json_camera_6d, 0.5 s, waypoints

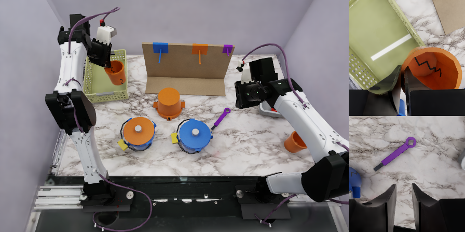R 265 -53 791, -14 -6 99, 97 -21 12, 24. L -292 -232 872, 27 -10 96, 89 40 -21, 7. Camera 852, 0 -49 -87
{"right": {"position": [0.265, -0.053, 0.791], "rotation": [-0.203, -0.975, -0.091, 0.969, -0.214, 0.123], "gripper": 0.024}, "left": {"position": [-0.292, -0.232, 0.872], "rotation": [0.363, -0.911, -0.196, 0.891, 0.401, -0.213], "gripper": 0.007}}

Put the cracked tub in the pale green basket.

{"right": {"position": [0.265, -0.053, 0.791], "rotation": [-0.203, -0.975, -0.091, 0.969, -0.214, 0.123], "gripper": 0.024}, "left": {"position": [-0.339, -0.230, 0.900], "rotation": [0.388, -0.893, -0.228, 0.864, 0.439, -0.248], "gripper": 0.000}}
